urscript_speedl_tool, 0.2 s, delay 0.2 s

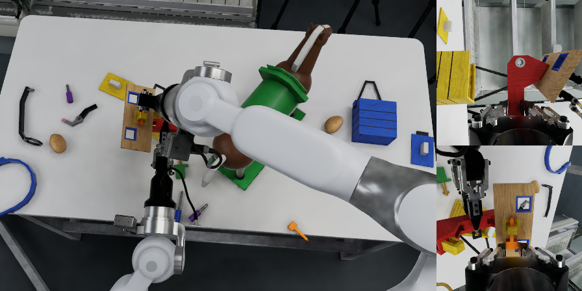R -157 828 406, -48 78 41, -86 -51 -2, 20. L -117 897 385, 4 -9 100, 3 -100 -9, 26. Camera 1081, 0 94 35, 100 0 0

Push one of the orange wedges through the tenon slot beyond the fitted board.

speedl(in_tool([0.012, 0.001, -0.004, 0.00, 0.00, 0.00]), a=5) # right
rq_move(255) # right
speedl(in_tool([0.000, 0.000, 0.000, 0.00, 0.00, 0.00]), a=5) # left
rq_move(255) # left
